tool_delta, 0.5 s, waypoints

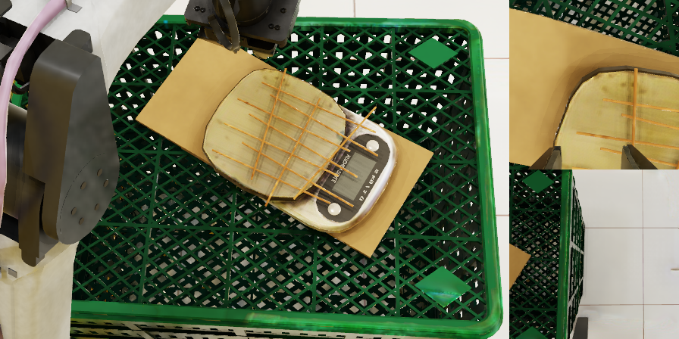R 278 420 267, 3 89 46, 100 -2 -3, 90. L -44 617 400, 2 100 7, 95 1 -31, 27. Camera 737, -6 92 38, 100 6 0

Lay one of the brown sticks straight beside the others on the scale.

L506517516500491501499
